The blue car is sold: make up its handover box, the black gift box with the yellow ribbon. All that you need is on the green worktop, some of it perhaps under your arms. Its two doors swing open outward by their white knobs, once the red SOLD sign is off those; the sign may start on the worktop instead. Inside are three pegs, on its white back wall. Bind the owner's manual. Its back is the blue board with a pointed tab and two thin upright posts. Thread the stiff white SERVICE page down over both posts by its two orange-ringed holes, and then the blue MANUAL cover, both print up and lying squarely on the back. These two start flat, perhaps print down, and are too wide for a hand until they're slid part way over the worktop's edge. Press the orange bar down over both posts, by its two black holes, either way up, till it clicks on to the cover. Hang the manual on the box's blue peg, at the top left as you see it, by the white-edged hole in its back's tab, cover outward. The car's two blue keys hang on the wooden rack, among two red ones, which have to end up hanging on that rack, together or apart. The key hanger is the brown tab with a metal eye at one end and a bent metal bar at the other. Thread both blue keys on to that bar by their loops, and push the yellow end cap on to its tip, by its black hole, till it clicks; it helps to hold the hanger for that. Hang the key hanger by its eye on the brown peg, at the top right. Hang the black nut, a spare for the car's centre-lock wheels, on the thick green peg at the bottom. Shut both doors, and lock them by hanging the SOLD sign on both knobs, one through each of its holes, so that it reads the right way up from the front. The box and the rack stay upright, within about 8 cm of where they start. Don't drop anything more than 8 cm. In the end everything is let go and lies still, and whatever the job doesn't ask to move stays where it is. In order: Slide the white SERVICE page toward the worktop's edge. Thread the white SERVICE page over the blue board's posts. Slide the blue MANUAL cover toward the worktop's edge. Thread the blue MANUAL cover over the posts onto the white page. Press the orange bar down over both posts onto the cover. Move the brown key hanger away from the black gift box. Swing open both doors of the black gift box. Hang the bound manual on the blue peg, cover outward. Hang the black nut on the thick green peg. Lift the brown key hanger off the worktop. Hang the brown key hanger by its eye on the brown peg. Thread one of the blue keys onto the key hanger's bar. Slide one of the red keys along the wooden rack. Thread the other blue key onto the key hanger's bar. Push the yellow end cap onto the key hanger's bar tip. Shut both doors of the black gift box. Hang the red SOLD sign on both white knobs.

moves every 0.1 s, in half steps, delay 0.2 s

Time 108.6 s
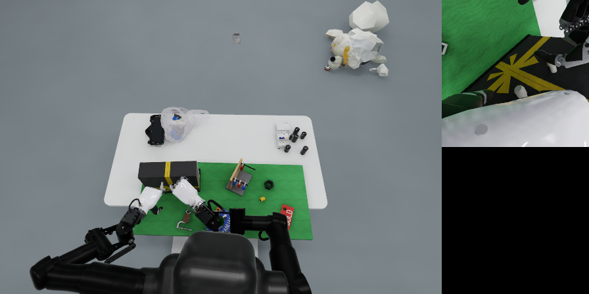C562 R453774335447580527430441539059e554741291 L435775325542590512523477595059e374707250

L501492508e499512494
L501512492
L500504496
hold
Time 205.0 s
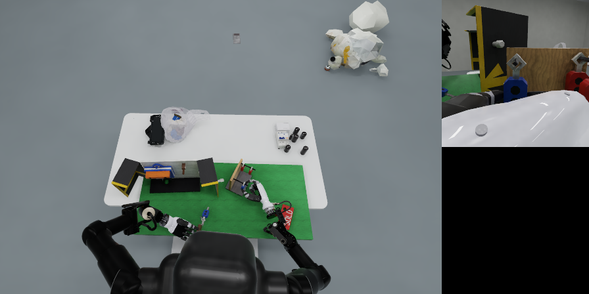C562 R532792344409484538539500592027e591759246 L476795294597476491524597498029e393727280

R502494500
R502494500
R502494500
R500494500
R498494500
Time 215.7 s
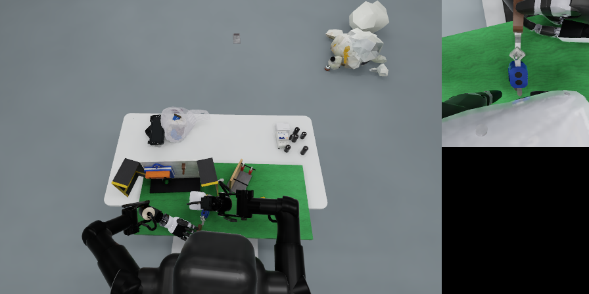C562 R482786316516596476404521518036e562711298 L476795294597476491524597498029e393727280

R577420450480500504500
R599432465479512506496
R612444474477522510500
R620468497475540515500
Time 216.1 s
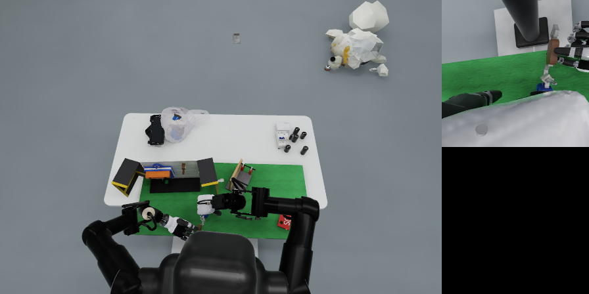C562 R496771304513591461403520515036e578704293 L476795294597476491524597498029e393727280

R620488511472552519500e619494407
R614510534476560523500e599506405
R610524551482564522500
R607538561486564518500
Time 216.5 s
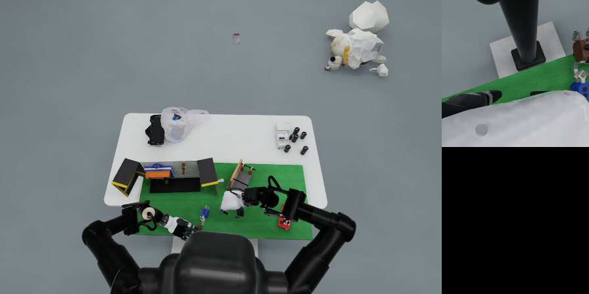C562 R519767306485582445410512542036e599703279 L476795294597476491524597498029e393727280

R606548567492562515500
R604558567497556510500
R605564563499550506500
R599572558500544502500
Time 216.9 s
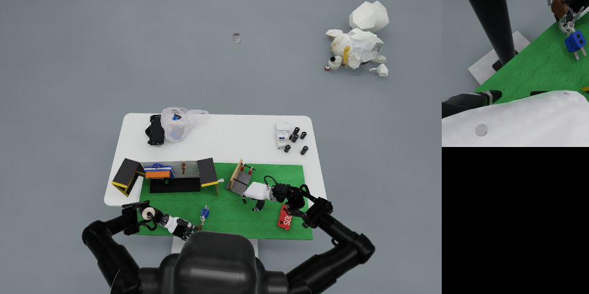C562 R539776319453575454435506575036e609706266 L476795294597476491524597498029e393727280

R594580556502538500500
R573592549504528498500
R555598542506522497500
R523592530504512500500
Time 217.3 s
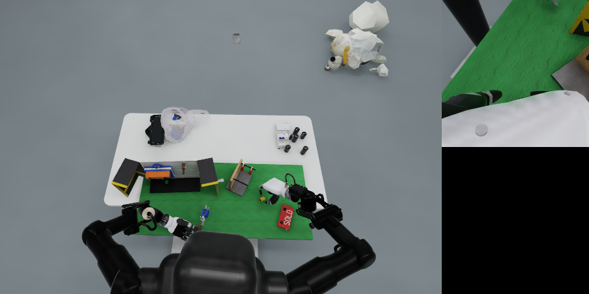C562 R557791332442576470457503590036e609712265 L476795294597476491524597498029e393727280

R506584521502506500500
R495548511
R500518502e496518498
Re501508494
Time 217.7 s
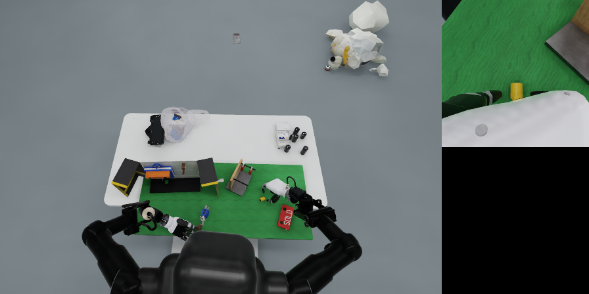C562 R559806336440576475462501593036e607720268 L476795294597476491524597498029e393727280

hold
hold
hold
hold
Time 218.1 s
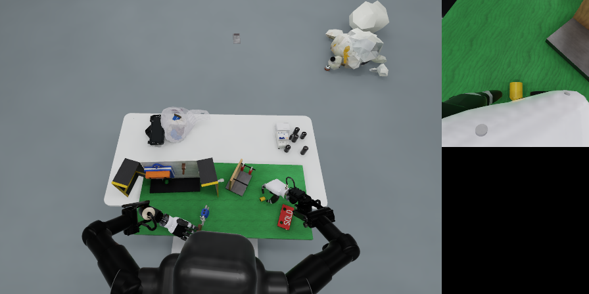C562 R559806336440576475463501593036e606722269 L476795294597476491524597498029e393727280

R498512500
R496524498
R496524496
R496520496
R496518496
R498518496
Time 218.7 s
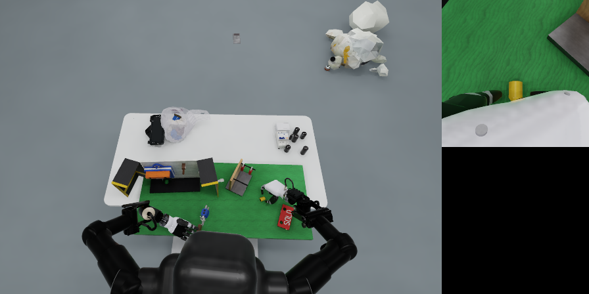C562 R559810337440576475462500593036e605724269 L476795294597476491524597498029e393727280

R500518496
R500514498
R498514496
R498514498
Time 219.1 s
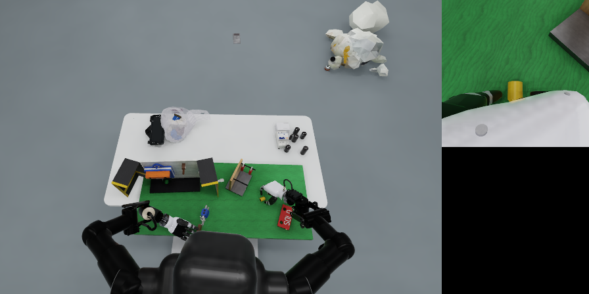C562 R558813336440576475462501593036e604726270 L476795294597476491524597498029e393727280

R500510496500500500464
R502504498500500500464
R502502498500500500487
R502502500500500500487
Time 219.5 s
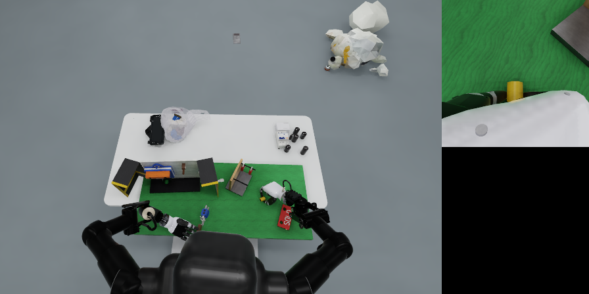C562 R557815336440576475462500593018e603727270 L476795294597476491524597498029e393727280

R502502500500500500487
hold
hold
hold
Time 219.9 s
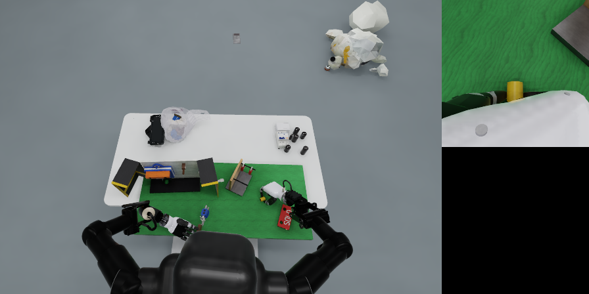C562 R558815336440576476462500593018e604726270 L476795294597476491524597498029e393727280

hold
R500480498
R500460498
R501446506
R501444508
R499468488489512511490
R495492472476522523490
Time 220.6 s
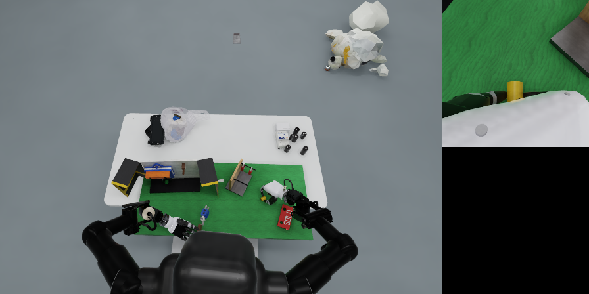C562 R557807335440576475462501593018e606723268 L476795294597476491524597498029e393727280

R494502458467530532490
R492496459464536538490
R492490465464540540490
R491486469464540540490
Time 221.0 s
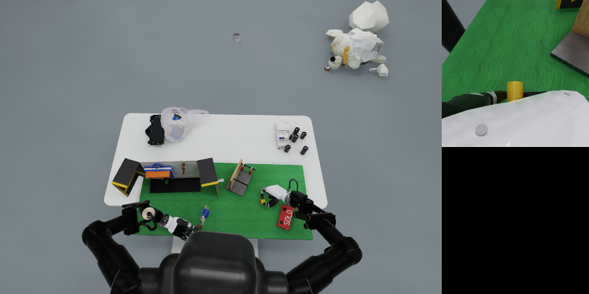C562 R555805328420555475480515597018e608723265 L476795294597476491524597498029e393727280

R495480476466542540490
R498476480468542538490
R501474486468542538490
R501472488468544540490
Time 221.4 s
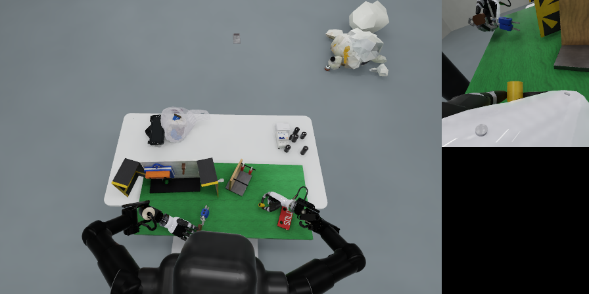C562 R554802324403524493502537593018e610723259 L476795294597476491524597498029e393727280

R505474491466544538490
R505478491466542538490
R505478493466542538490
R503482492464542538490
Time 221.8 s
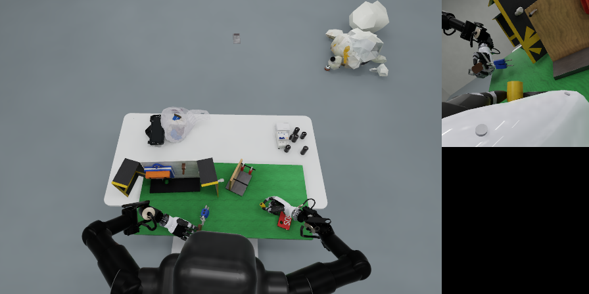C562 R554796322403497523516561578018e612723254 L476795294597476491524597498029e393727280

R501484492464540538490
R501486492464538538490
R499488490462536538490
R495490490460536538490
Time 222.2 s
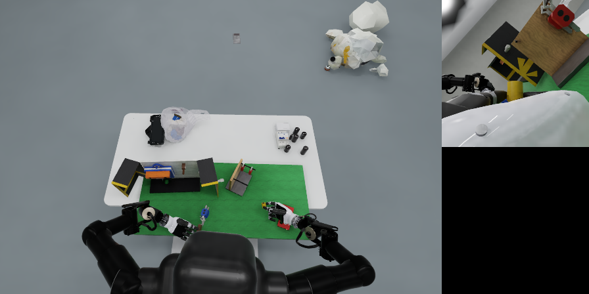C562 R555793321418481554515584553018e614722250 L476795294597476491524597498029e393727280

R489492489460534540490e502508480
R485494490462532542490e502512480
R481498490463530546490
R477498488461530546490
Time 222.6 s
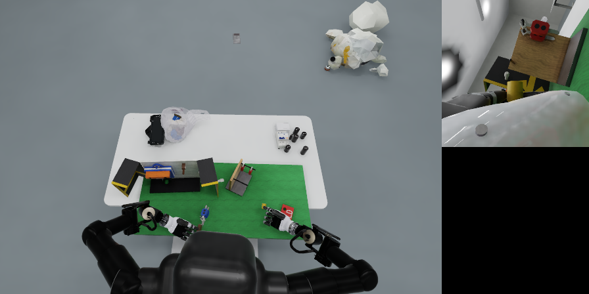C562 R554792319442479579498597524018e614722247 L476795294597476491524597498029e393727280

R473494491463530546490
R471494491463528548490
R469498493463526550490
R469500495465526550490
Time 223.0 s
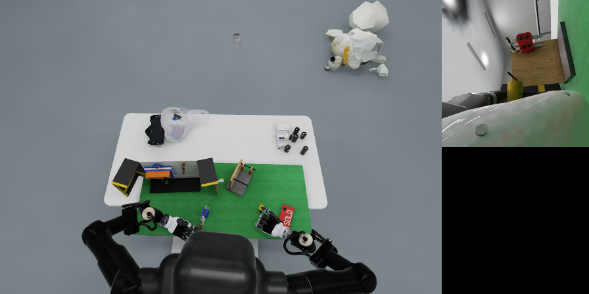C562 R549792318468488594467594501018e614726245 L476795294597476491524597498029e393727280

R468500499465528550490
R468502499465528550490
R468502501467528552490
R470506501467528552490
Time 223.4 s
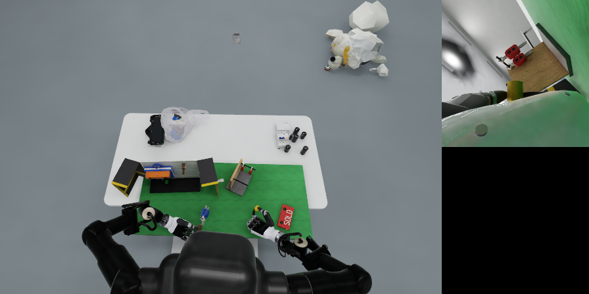C562 R544793317490506599434575489018e612731244 L476795294597476491524597498029e393727280

R470510503467530550490
R470514503465530550490
R468518503467528548490e473552477
R470520503471528545490e469552475
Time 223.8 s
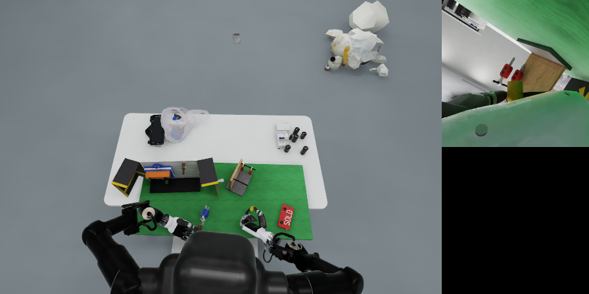C562 R538795318506530595410543492018e608740241 L476795294597476491524597498029e393727280

R474526501470528541490
R476528501472526537490
R476530501473524533490
R474534499475522531490
